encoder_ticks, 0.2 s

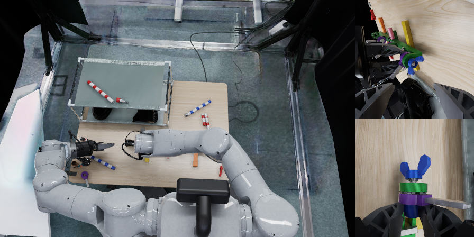R joints -18 -113 -32 -58 77 43 -7, 349 259 57, 27 28 -92, 96 -2 28, 21. L joints 54 -21 -5 -45 91 -22 78, 324 395 100, 32 -82 -47, 18 54 -82, 51. Camera -23 53 1304, 38 2 -92, 5 -100 0
1838,765,1688,1389,2926,2536,1966,21,2667,1811,1986,1535,3086,1795,2941,51

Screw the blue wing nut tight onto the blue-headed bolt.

1838,765,1688,1389,2926,2536,1966,8,2621,1815,1989,1514,3187,1899,2936,45
